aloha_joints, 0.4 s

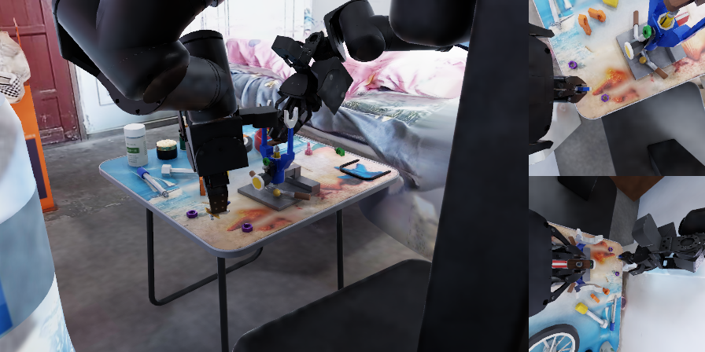R joints -24 -38 57 -109 -8 36 48, 344 0 138, -4 67 -74, 100 5 0, 19. L joints -21 53 -67 -114 -31 33 -68, 304 196 53, -3 -10 -99, -92 39 -1, 8. Camera -349 657 461, 69 -61 -40, -66 -75 0
[-0.372, 0.933, -1.173, -1.988, -0.550, 0.581, -1.182, 0.08, -0.414, -0.655, 0.999, -1.904, -0.145, 0.627, 0.836, 0.18]

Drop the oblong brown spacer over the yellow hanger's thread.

[-0.372, 0.933, -1.173, -1.988, -0.549, 0.581, -1.182, 0.00, -0.401, -0.650, 0.998, -1.874, -0.145, 0.599, 0.829, 0.00]
